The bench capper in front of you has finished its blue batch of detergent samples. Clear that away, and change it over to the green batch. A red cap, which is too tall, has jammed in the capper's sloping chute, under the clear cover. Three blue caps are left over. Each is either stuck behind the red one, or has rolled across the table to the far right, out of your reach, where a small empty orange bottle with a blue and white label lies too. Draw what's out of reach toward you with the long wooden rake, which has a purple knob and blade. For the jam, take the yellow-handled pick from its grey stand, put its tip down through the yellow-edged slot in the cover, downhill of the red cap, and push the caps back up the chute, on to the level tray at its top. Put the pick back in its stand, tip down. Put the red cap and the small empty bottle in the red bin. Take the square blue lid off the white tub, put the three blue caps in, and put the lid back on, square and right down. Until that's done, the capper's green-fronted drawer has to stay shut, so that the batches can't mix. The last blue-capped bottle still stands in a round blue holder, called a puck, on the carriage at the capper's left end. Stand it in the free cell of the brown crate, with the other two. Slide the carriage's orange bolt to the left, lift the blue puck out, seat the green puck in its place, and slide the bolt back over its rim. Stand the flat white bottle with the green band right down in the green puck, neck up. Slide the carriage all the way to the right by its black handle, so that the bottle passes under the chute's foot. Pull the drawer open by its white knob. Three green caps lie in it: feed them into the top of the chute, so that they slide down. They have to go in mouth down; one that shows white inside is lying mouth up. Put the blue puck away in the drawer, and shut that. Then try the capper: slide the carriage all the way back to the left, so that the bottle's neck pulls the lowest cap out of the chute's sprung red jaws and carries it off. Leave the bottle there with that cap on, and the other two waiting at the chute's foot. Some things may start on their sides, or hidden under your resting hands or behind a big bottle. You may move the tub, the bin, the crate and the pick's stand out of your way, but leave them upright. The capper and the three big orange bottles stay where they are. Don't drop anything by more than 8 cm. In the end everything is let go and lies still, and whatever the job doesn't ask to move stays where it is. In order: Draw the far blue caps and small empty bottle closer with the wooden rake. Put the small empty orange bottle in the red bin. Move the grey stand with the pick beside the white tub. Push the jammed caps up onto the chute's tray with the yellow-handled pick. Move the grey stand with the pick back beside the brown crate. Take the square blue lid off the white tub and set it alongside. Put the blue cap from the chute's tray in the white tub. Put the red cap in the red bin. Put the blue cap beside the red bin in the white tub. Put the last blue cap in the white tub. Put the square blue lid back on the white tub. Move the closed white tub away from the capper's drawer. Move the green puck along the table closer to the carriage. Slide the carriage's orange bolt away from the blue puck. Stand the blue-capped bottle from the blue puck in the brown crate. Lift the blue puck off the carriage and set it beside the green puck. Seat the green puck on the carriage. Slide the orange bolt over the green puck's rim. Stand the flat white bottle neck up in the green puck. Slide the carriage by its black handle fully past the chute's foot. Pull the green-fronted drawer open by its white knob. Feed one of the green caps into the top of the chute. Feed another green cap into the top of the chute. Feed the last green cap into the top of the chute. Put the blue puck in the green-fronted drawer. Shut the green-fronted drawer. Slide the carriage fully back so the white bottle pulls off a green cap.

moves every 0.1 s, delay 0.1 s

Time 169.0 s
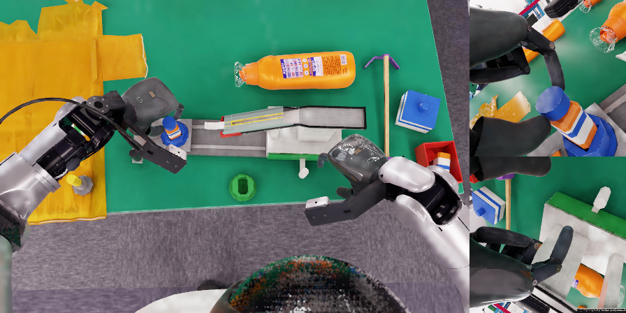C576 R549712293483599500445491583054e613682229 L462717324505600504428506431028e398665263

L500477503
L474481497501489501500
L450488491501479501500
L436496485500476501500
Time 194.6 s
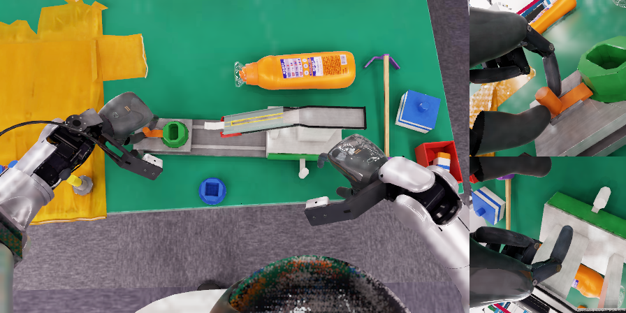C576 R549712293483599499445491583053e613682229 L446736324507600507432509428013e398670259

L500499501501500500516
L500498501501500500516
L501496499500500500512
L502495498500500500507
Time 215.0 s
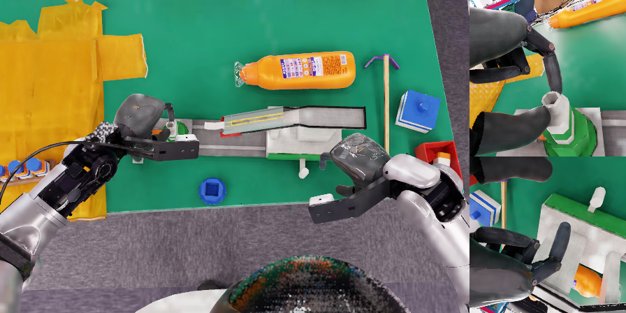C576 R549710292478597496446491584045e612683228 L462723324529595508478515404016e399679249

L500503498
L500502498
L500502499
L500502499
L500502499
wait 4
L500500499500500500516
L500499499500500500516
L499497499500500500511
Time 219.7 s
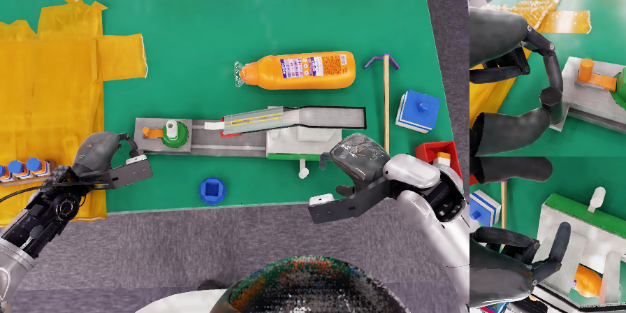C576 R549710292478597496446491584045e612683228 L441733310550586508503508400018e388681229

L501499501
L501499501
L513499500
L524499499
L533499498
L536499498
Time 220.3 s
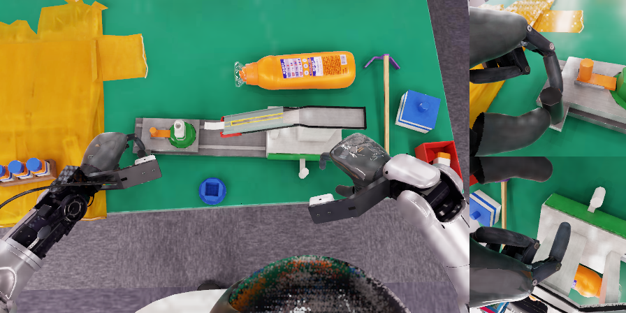C576 R549710292478597496446491584045e612683228 L447733309550586508502508400018e390682230

L538499498
L538499498
L538499498
L538499498
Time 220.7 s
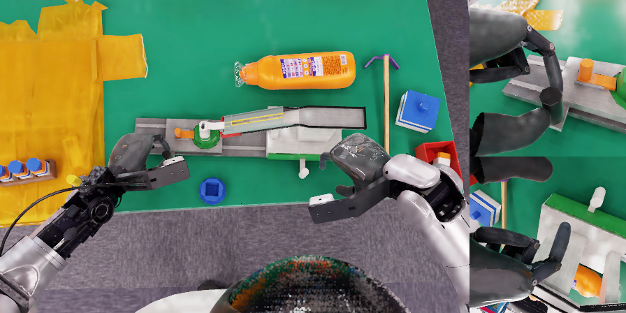C576 R549710292478597496446491584046e612683228 L461733309550586508502508400018e398686232

L538499498
L538499498
L530499498
L523499499
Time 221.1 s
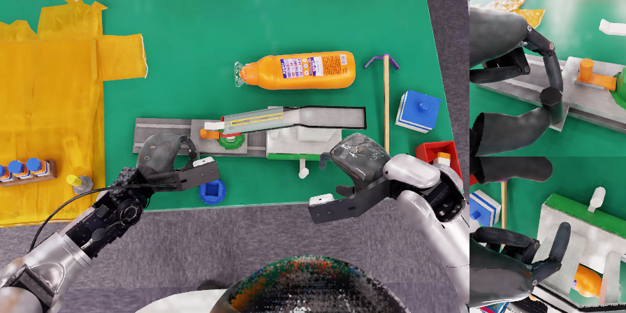C576 R549710292478597496446491584046e612683228 L476733308550586508502508400018e407689234

L516499500
L512499500
L508499500e510503496
L506499500e509503496
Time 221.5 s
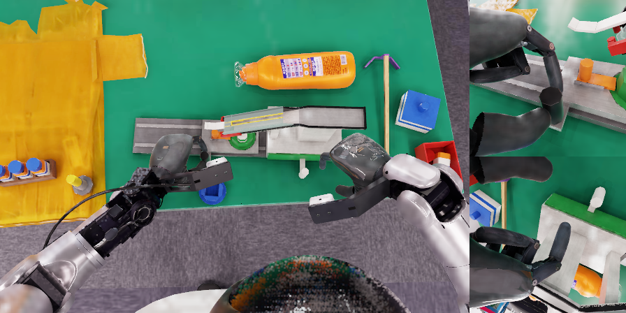C576 R549710292478597496446491584046e612683228 L482733308550586508502508400018e411690235

L504499500
L503499500
L502499500
hold
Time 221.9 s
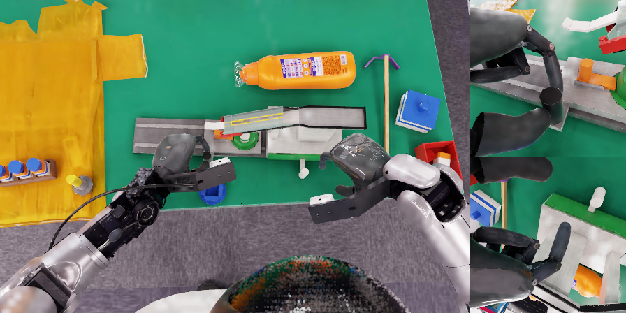C576 R549710292478597496446491584046e611684227 L483733308550586508502508400018e413691234

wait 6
R496512502502511502500 L501499501501499500516
R491524504505523503500 L501498500501499500516
R484535499504531505500 L500497500500500500512
R482539499505535506500 L497497499499500500507
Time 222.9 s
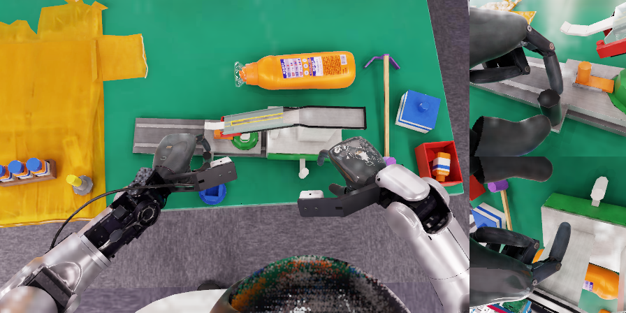C576 R547716295476597508467484593046e605688221 L484732308550586509502509400027e413691234

R484533497503527506500 L496483500
R486525495501517504500 L496470500
R494512498500509502500 L478473491503508506507e474494494
R496505497e483502491 L459480482505517513507e456487494
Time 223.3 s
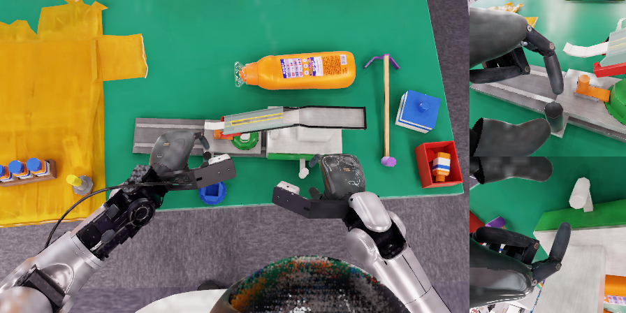C576 R542727296475594522502478597046e590694208 L482724307549587507499509400031e408689234

Re486502493 L449485479505519515509
L450484480505519515507
L450484480505519516509
L451483479505520516507
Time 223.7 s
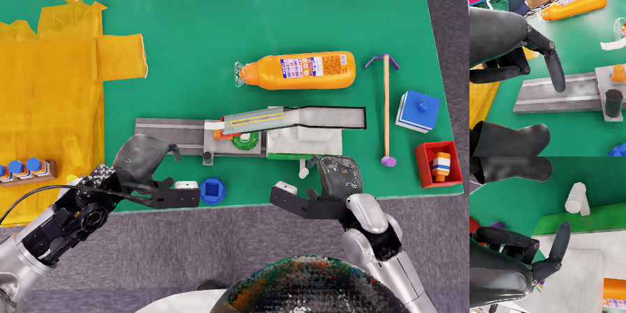C576 R542728295474594522503478598046e586694206 L464717297532595501469511405039e390681232

L462487484504515512506
Re492501496 L472491490504510509505
Re492501496 L486497495502505505500
L494500499
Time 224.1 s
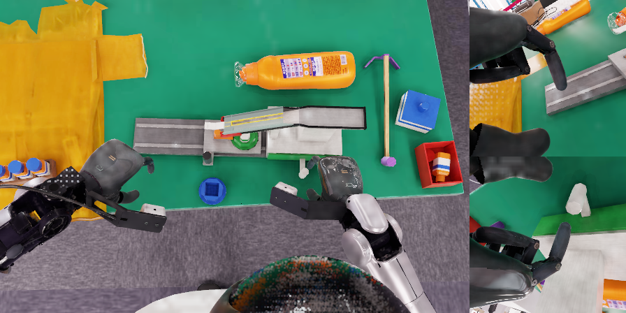C576 R542728295475594521503479598046e585694205 L451712291517599500450509414044e377670231

L499500500
hold
R497507509501500500488
R494515518500500499488
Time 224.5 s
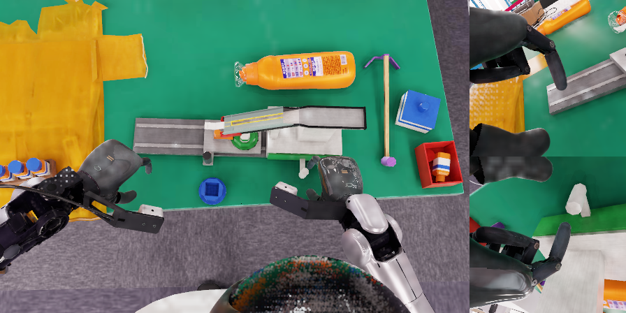C576 R542728296474594522503478598045e584694206 L450712290516599500449509414045e376669231

R494517514
R496515506
R498512501
R498508501
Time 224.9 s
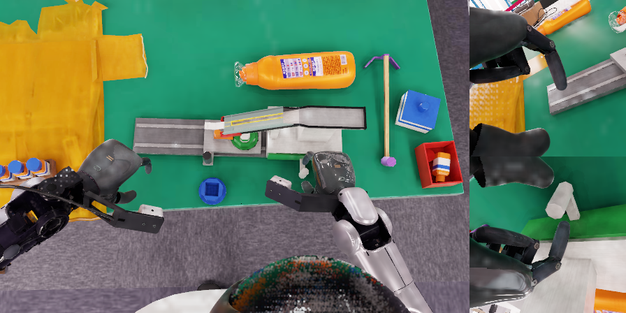C576 R540735299475595521503479598038e582695210 L450712290516599501449509414045e376669231

R498504501501499500475
R498501500501499500475
R499500500500500500493
hold
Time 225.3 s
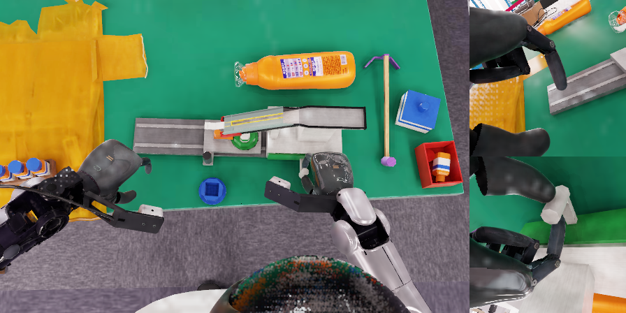C576 R540737300475594522503478598016e582695210 L450712290516599501449509414045e376669231

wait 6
R499500490
R498500481
R497500473
R497500469
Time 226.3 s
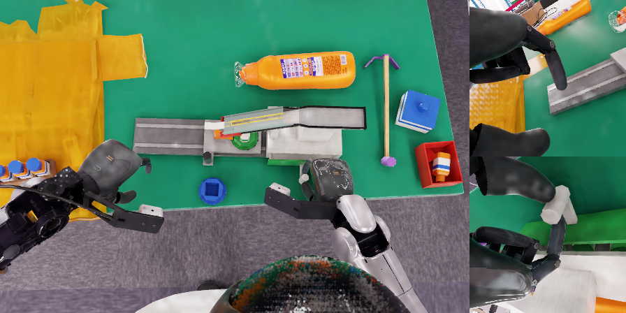C576 R540737295475594522503478598016e583695205 L450712290516599501449509414045e376669231

R497500467
R497500467
R497500473
R498500478
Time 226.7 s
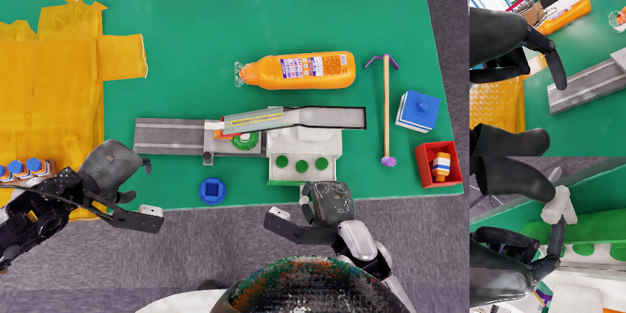C576 R539737282475594522503478598016e584692195 L450712290516599501449509414045e376669231

R498500484
R498500488
R499500492
R499500495
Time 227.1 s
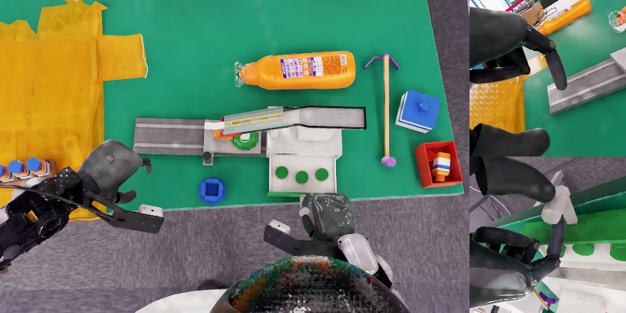C576 R539737277475594522503478598016e585691190 L450712290516599501449509414045e376669231

R499500497
R499500497
R499500498
hold
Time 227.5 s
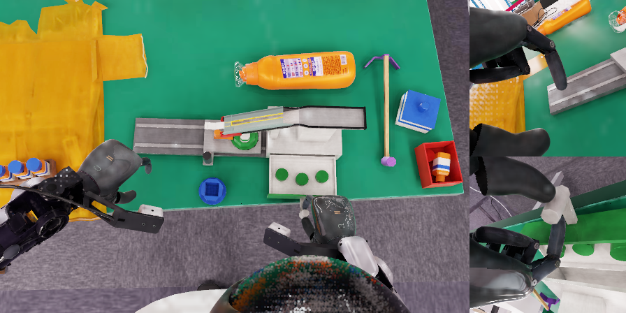C576 R539737276475594522503478598016e586690189 L450712290516599501449509414045e376669231

hold
hold
R499499499500499500516
R500498499500499500516
R501496499500500500512
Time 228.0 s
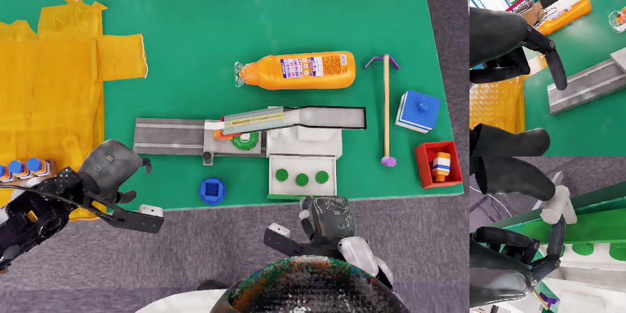C576 R539736275475594522503478598020e586690189 L450712290516599501449509414045e376669231

R502496499500500500507
R502483499500500500505
R503470499
R496470518498485492510
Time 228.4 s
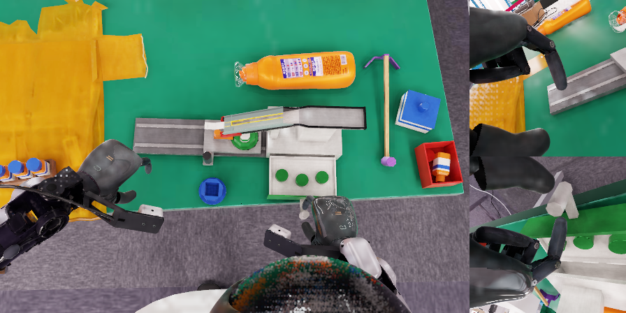C576 R539731275475594521502479598028e587690191 L450712290516599501449509414045e376669231

R489476535495470483510
R487485550497465480514
R486498551497464481511
R491505541498473485510
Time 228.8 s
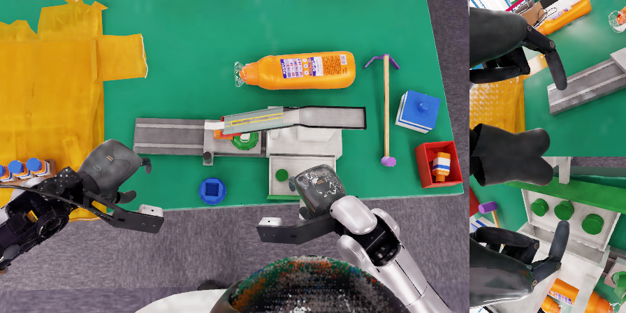C576 R533726285491600505457492590041e591693214 L450712290516599501449509414045e376669231

R495505532500481488507
R498504516500491494500
R502499508
R502499502
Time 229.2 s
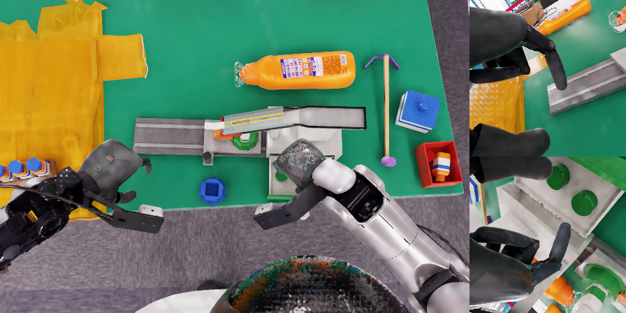C576 R530728295504600503437500577047e593690236 L450712290516599501449509414045e376669231

R501499502
R501499502
R501499502
R501499502
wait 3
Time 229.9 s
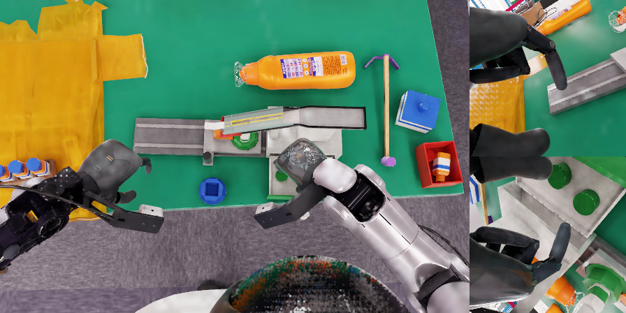C576 R530728295504600503437500578047e592690236 L450712290516599501449509414045e376669231

hold
R494515508503498496491
R488530517506496491491
R490529510503496494500
R496521503e500497509
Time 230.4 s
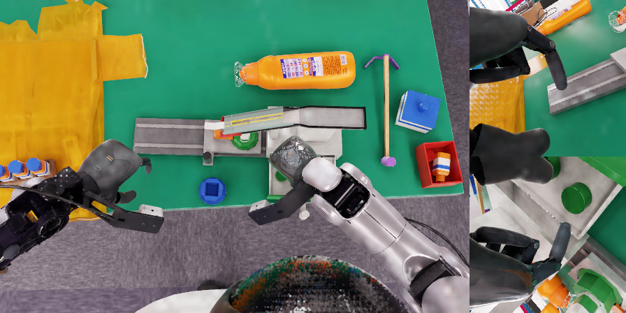C576 R528736299510599508435500576043e590689239 L450712290516599501449509414045e376669231

R500514500e505496506
R502507500
R500502500500500500483
R500501499500500500483
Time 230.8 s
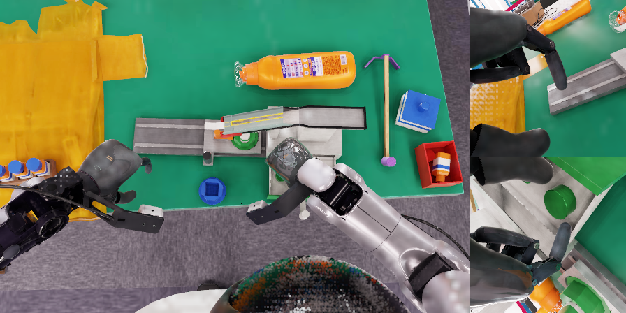C576 R527740300511599509434500575037e590688241 L450712290516599501449509414045e376669231

hold
hold
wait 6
R500496500501500501500
R500493500
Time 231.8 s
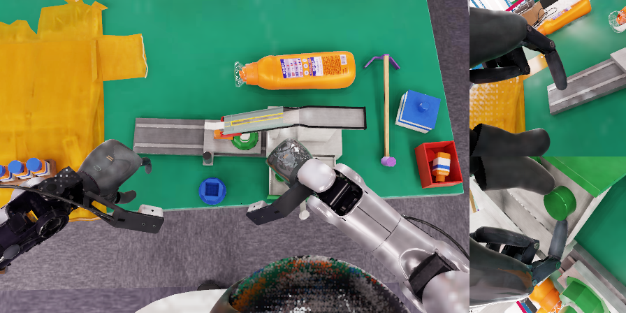C576 R527740299510599509434500575028e590688241 L450712290516599501449509414045e376669231

R500485500
R500479501
R501466485
R503456470
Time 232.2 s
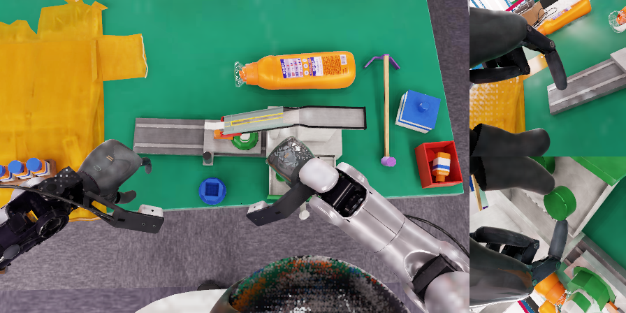C576 R527733298510599509434500575028e591688240 L450712290516599501449509414045e376669231

R503455467
R503456473
R503459492
R503462508e499494517
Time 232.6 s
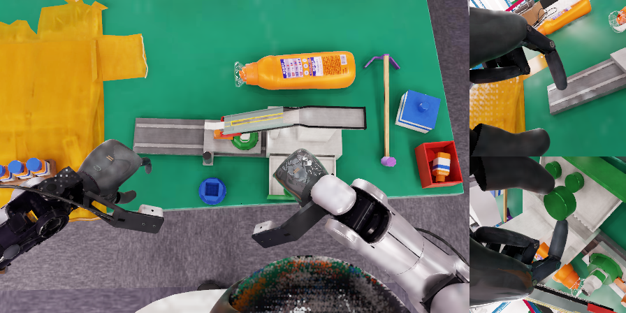C576 R529715286511599509434500575028e594689236 L450712290516599501449509414045e376669231

R505464531e500486535
R507466547
R507467555
R506467557
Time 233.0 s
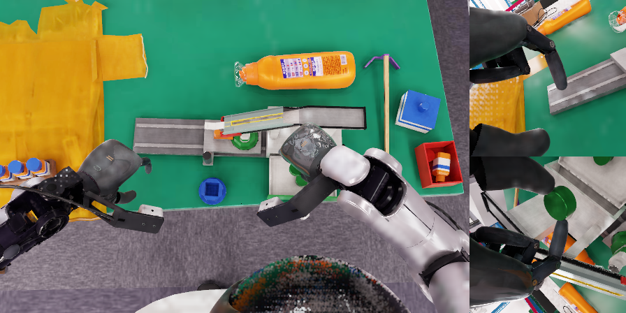C576 R531702298510599508434500575028e593683248 L450712290516599501449509414045e376669231

R507466557
R508466557
R505483537e508469527
R503500517e509484511
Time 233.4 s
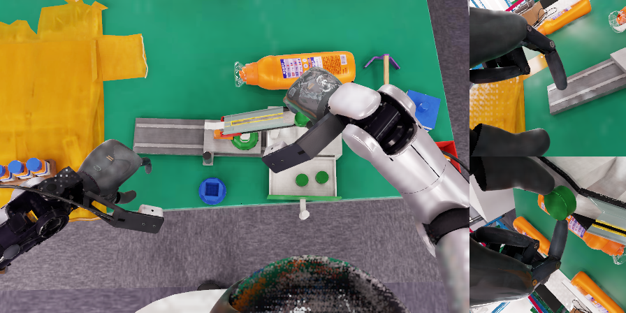C576 R532691320509599509434499575028e592671264 L450712290516599501449509414045e376669231

R503506505
R501501502
hold
hold
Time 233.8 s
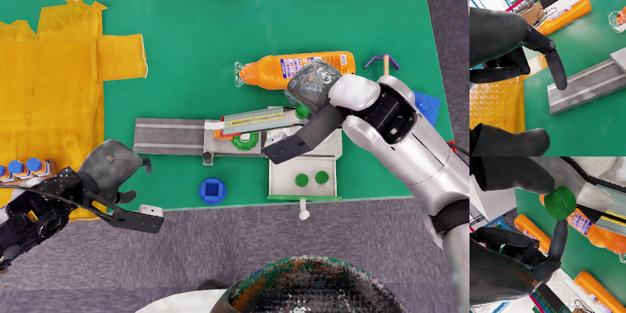C576 R533692322510599510434499575028e594668267 L450712290516599501449509414045e376669231

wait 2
R498509499
R496519499501500499500
R494517498
R492509499
R494503500
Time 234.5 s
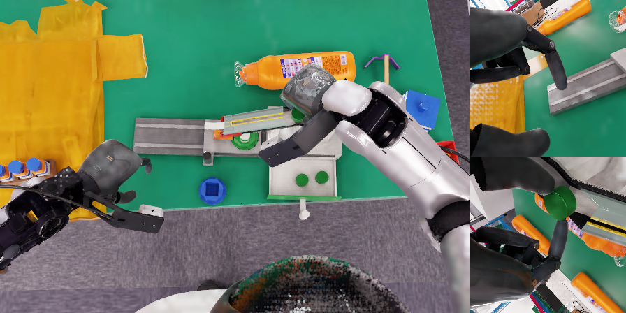C576 R531696322511599510434499575028e593669266 L450712290516599501449509414045e376669231

R498502500e502497502
Re503496502
R502500501
hold
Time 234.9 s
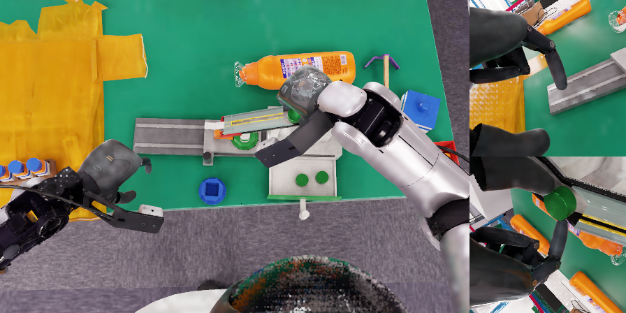C576 R530697322510599510434499575028e593669267 L450712290516599501449509414045e376669231

hold
R501499500500500500516
R501499500500500500516
R500497500500500500507
R499496500
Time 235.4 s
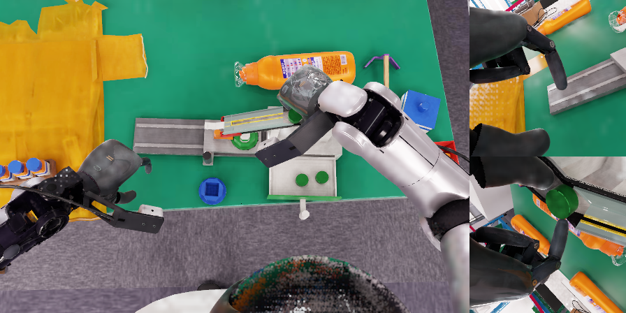C576 R530697322511599510434499575034e593668267 L450712290516599501449509414045e376669231

R499486500
R499477500e503487509
R501484475501495499506e515496497
R507496449502491496506
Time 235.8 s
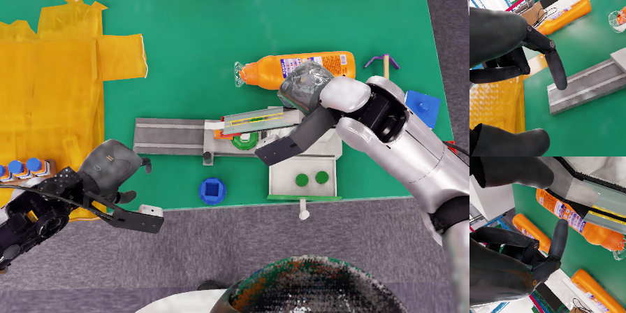C576 R530691320510599510433499574036e595667267 L450712290516599501449509414045e376669231

R508517446501489496506
R509529457500489497505
R512548469500490496507e531496483
R513559479500490496506e527494485
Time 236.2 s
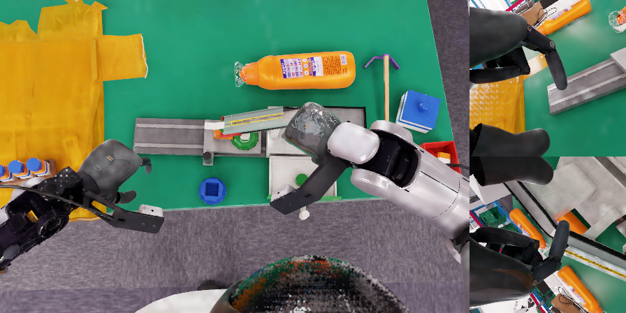C576 R533698302512598515423500563041e604670260 L450712290516599501449509414045e376669231

R517564483499490494507
R515564483500490495505
R511551485499492496505
R508537488499495497500e499512486
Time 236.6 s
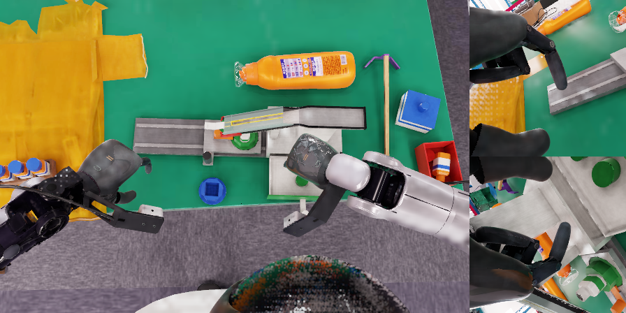C576 R538723295515597519414504551046e611670255 L450712290516599501449509414045e376669231

R504517495e498510489
R500506495
hold
hold
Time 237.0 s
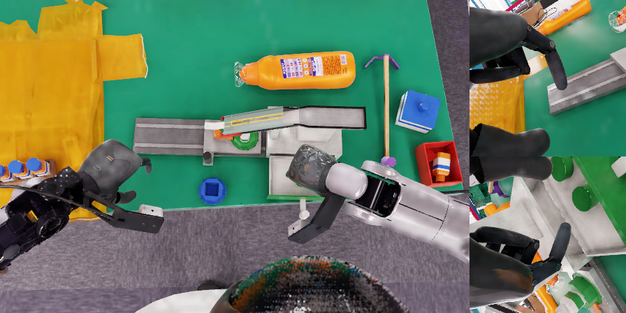C576 R540729293517597519413506549047e611672252 L450712290516599501449509414045e376669231

hold
R497512506500499500490
R496525512500499500490
R498527508
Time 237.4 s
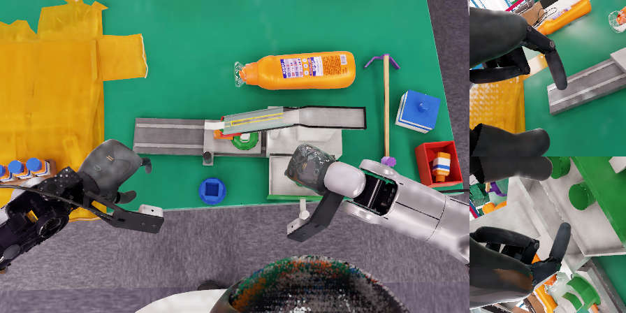C576 R539733295516597519412505548044e610673252 L450712290516599501449509414045e376669231

R500522503e489514492
R501514499e492513489
R499508497
R499503499499501501484
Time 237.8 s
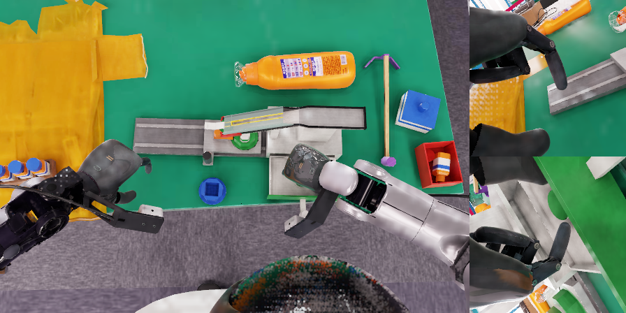C576 R539740297517597519412506548042e606677250 L450712290516599501449509414045e376669231

R500501500499501500484
hold
hold
hold
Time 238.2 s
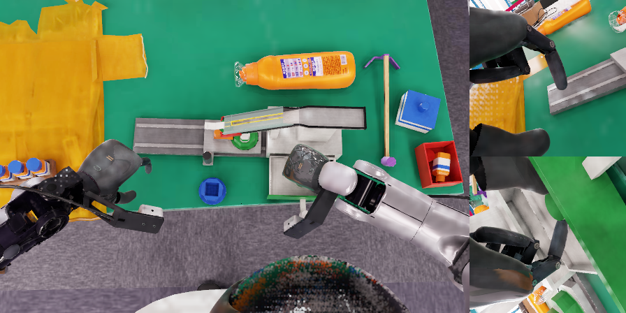C576 R539740297517597518413506548028e606677250 L450712290516599501449509414045e376669231

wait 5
R500496499501500501500
R500492499
R501485499
R501479500
R507460501501502501500
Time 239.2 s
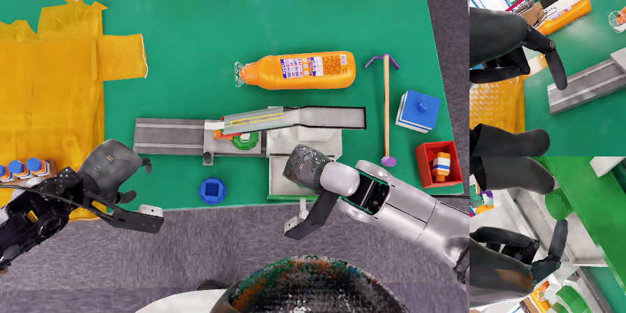C576 R539736296516597518413505548028e608676250 L450712290516599501449509414045e376669231

R514444500501504501500
R517437501502505501500e519489495
R517438500502506500500e514490497
R514442500501506501500
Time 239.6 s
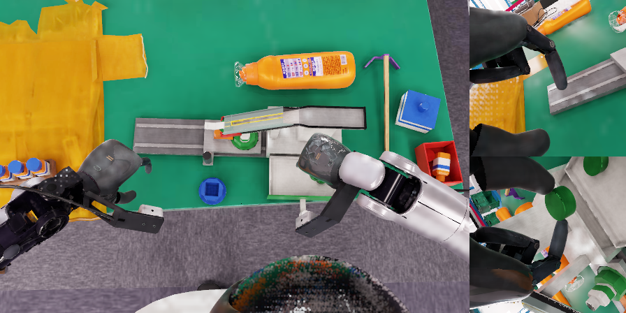C576 R544714295517597517416505554028e614672250 L450712290516599501449509414045e376669231

R513443503501505501500
R504452514502506500500
R496461523502506500500
R483474534501505501500
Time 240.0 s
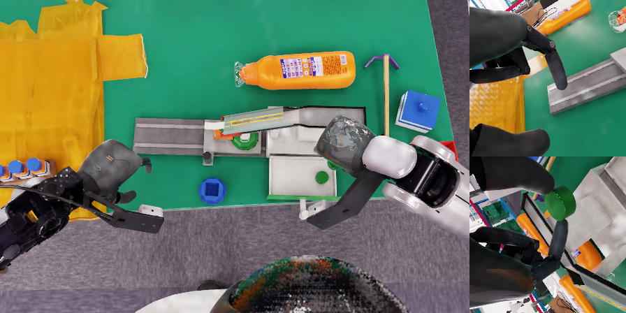C576 R548694298519597515421506561028e613668254 L450712290516599501449509414045e376669231

R476484544502506501500e473486536
R469492550501505500500e468481538
R467495554501505500500
R477502535501503500500
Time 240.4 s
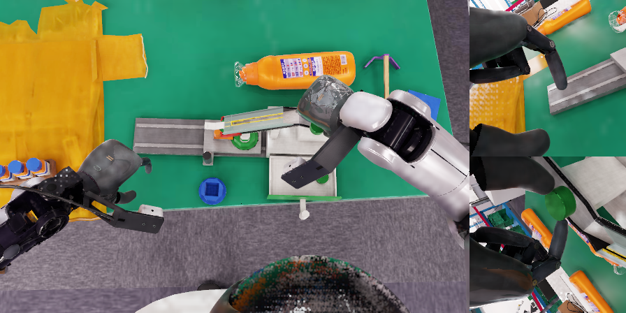C576 R537689316519597514427505568028e602664266 L450712290516599501449509414045e376669231

R489509514
R497508504
R499502501e503496501
Re504496501
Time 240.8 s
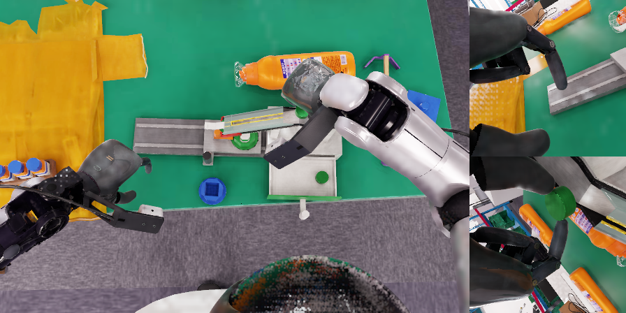C576 R532691322519597514428505569028e595662271 L450712290516599501449509414045e376669231

R502500501
hold
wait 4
R498509498499500500500
R495518497498500501500
